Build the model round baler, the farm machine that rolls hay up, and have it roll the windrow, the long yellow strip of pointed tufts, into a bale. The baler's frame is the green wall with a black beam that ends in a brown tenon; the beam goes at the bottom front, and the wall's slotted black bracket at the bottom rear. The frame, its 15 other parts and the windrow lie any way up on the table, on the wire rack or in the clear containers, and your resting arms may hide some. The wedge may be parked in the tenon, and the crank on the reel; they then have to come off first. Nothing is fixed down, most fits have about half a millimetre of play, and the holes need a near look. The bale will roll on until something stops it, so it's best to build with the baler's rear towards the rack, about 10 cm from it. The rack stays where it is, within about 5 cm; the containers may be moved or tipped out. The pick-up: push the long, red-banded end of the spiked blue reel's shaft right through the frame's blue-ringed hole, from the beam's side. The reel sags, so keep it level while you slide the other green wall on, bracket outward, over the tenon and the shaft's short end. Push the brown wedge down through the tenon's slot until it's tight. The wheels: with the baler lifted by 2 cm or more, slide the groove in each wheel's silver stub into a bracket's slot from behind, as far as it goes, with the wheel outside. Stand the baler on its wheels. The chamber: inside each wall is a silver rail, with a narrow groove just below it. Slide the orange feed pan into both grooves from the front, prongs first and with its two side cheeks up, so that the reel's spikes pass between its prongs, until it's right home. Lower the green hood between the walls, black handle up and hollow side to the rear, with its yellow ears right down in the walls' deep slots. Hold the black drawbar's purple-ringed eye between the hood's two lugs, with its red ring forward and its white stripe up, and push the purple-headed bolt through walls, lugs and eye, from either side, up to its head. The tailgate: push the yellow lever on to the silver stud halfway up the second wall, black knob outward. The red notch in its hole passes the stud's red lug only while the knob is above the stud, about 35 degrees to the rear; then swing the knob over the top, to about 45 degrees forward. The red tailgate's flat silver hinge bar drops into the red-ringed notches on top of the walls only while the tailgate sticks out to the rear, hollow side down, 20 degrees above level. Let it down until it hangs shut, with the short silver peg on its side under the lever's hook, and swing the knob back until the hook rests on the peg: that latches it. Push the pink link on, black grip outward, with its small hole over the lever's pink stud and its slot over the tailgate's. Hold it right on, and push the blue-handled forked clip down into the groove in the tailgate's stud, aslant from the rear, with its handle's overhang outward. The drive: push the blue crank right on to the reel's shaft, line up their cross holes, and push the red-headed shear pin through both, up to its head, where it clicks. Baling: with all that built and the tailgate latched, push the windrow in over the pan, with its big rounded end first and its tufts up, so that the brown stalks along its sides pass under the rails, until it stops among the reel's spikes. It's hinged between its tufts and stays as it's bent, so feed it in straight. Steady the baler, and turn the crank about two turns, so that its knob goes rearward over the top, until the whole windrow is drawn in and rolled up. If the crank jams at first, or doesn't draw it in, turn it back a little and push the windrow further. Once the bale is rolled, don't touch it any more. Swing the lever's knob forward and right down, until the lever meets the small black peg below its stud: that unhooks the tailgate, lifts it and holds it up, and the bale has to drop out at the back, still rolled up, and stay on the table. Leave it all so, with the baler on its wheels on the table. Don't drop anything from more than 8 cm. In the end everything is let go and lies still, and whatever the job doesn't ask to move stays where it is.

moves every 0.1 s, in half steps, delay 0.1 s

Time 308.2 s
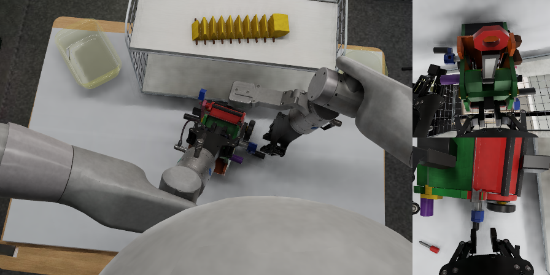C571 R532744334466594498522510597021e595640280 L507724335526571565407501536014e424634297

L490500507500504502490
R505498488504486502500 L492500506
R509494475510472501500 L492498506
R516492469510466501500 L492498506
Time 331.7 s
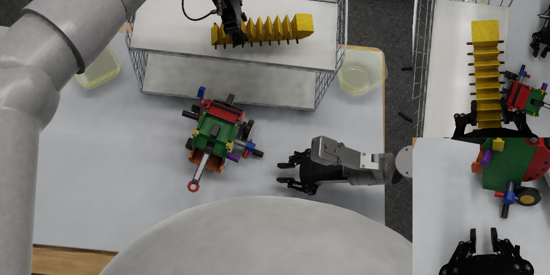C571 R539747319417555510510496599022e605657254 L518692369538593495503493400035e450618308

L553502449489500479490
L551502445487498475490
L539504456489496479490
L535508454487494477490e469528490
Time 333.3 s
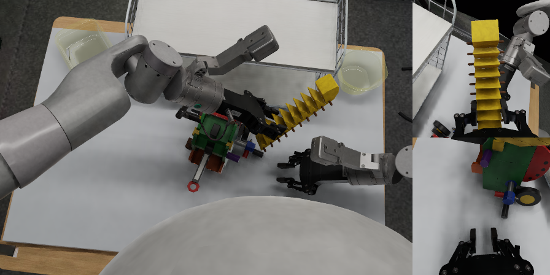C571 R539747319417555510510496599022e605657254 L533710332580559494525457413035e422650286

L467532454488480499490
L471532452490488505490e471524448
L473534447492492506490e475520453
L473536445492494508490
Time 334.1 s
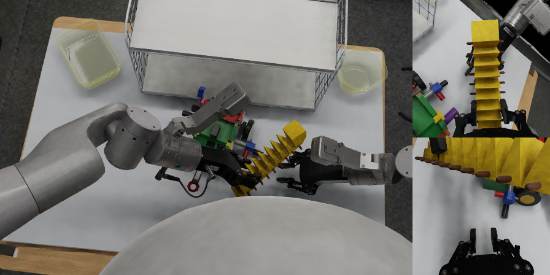C571 R539747319417555510510496599022e605657254 L521724312574567499541454421035e411656270

L472538439501508518490
L472538439501508518490
L468536440501508518490
L465536444503508520490e488506471
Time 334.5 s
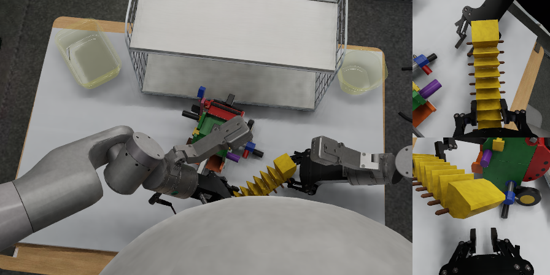C571 R539747319417555510510496599022e605657254 L516732301564576496542460418035e408656267

L463534446503506520490e488506471
L454528459505504520490
L438528472509504521490
L443526479509502520490
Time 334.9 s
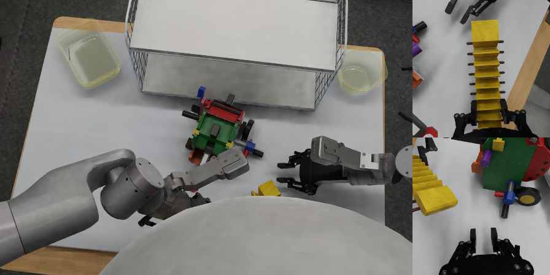C571 R539747319417555510510496599022e605657254 L506738292552585497544470415035e405655262

L442520493509500518490
L434514510509498518490
L429512516511496517490
L431506518511496517490
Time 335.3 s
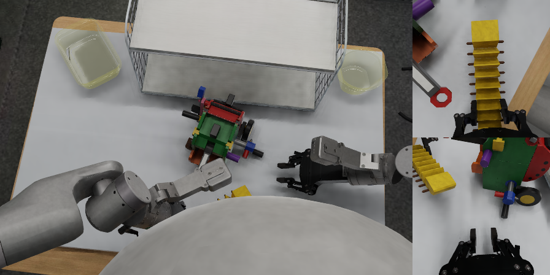C571 R539747319417555510510496599022e605657254 L493742292540591503547482414035e400652260

L429502518511496517490
L431500522513496517490
L435492526513496513490
L440484532513496511490
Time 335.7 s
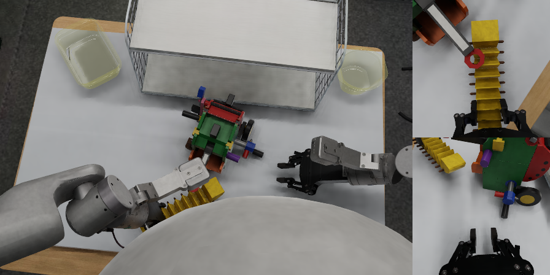C571 R539747319417555510510496599022e605657254 L479742296529595512551496414035e396648257

L455486527510498507490
L494494508504486502490
L524498499500472500490
L537500490498466498490
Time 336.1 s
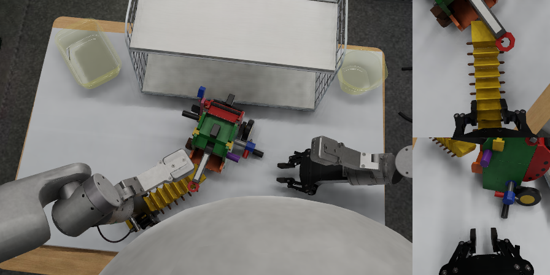C571 R539747319417555510510496599022e605657254 L473740301523595520558503419035e394646255

L539500490500466496490
L537500488500466496490
L539500488498466496490
L537500490498468498490
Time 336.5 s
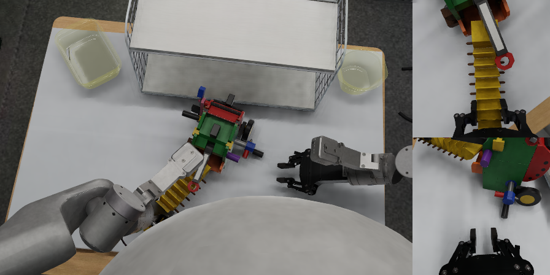C571 R539747319417555510510496599022e605657254 L480740299518595525576502436035e400656249

L532502492500474498490
L526502493500478498490e526522493
L512502495498488498490e510508505
L512502499500492498490
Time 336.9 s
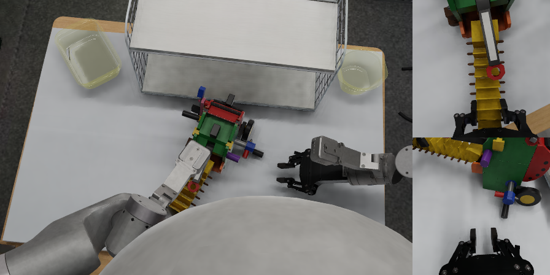C571 R539747319417555510510496599022e605657254 L485740298515595527586501450035e407663244

L510502501500488500490
L514502497498488500490
L514502497500488500490
L512502499500486498490
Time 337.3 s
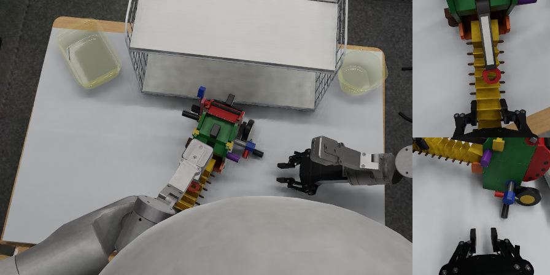C571 R539747319417555510510496599022e605657254 L488740298513595528590501456035e410665244

L512504497498488498490
L506502500500494500490
hold
hold
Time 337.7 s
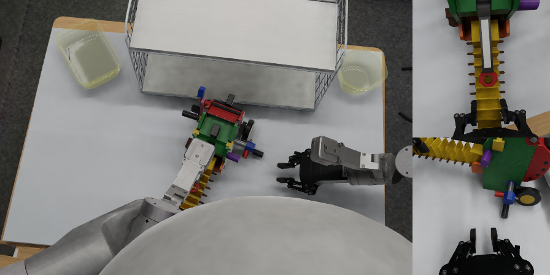C571 R539747319417555510510496599022e605657254 L490740298512595529592500461035e413667242

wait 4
L502500506
L505500512
L507500518
L507500522
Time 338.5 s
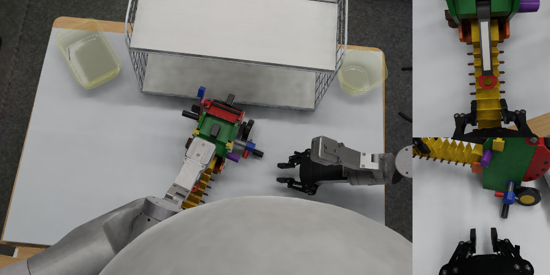C571 R539747319417555510510496599022e605657254 L490740298512595529592500462035e414668243

L507498522
L505498518
L505498516
L505500514
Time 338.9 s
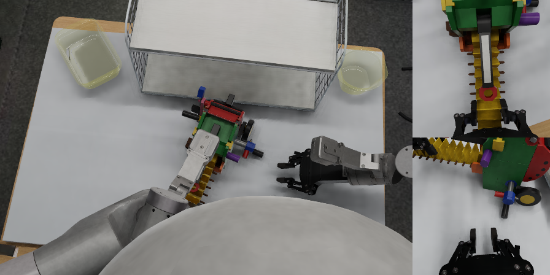C571 R539747319417555510510496599022e605657254 L492740302512595529592500462035e416669245

L505498516
L503498514
L503498512
L500498508
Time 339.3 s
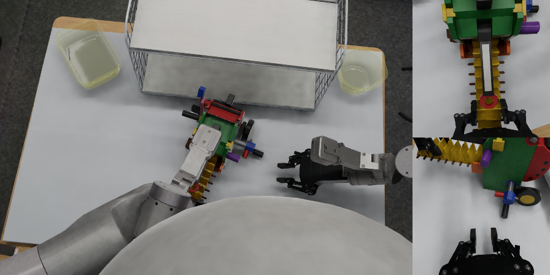C571 R539747319417555510510496599022e605657254 L493740304512595529592500462035e417669246

L500498504
hold
hold
L505500514
L509498525
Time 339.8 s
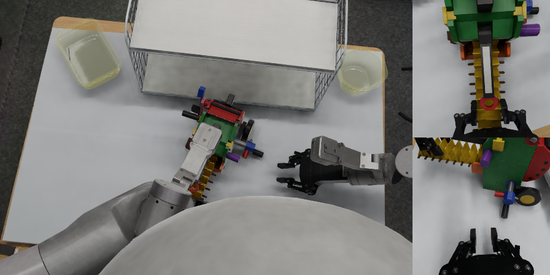C571 R539747319417555510510496599022e605657254 L493740305511595529592500461035e418670247

L514498535
L514498535
L509498523
L509498518
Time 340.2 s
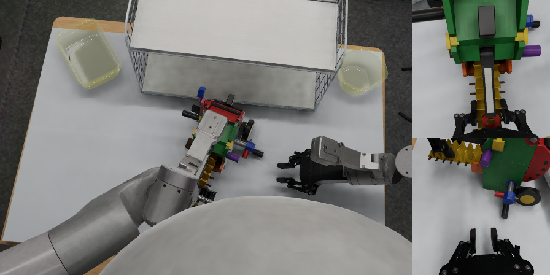C571 R539747319417555510510496599022e605657254 L495740311511595529592501462035e421671250

L509500518
L509498518500498500490
L507498514
L505498512e499494524
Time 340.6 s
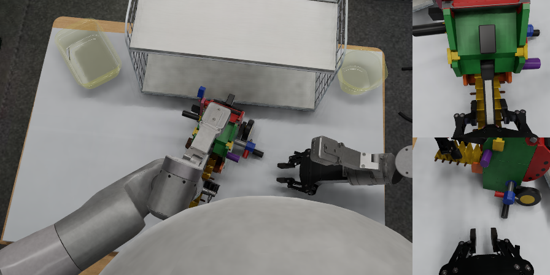C571 R539747319417555510510496599022e605657254 L497740314511595529593501462035e423671253

L503500512e496490526
L503500514
L503500512
L505498510
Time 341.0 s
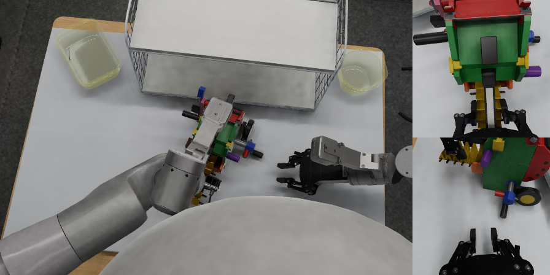C571 R539747319417555510510496599022e605657254 L497740316511595529593501462035e423670256

L502500506
hold
hold
hold
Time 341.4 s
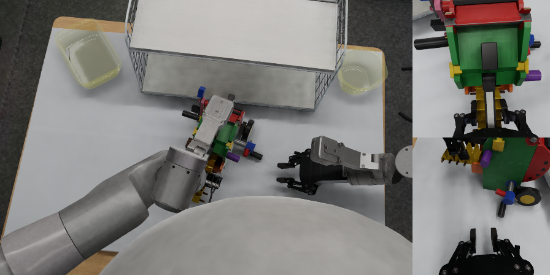C571 R539747319417555510510496599022e605657254 L498740317511595529593501463035e424670257

R502502498 L502500500500500500514
R502502496 L502500500500500500508
L500488496500500500505
L496476494
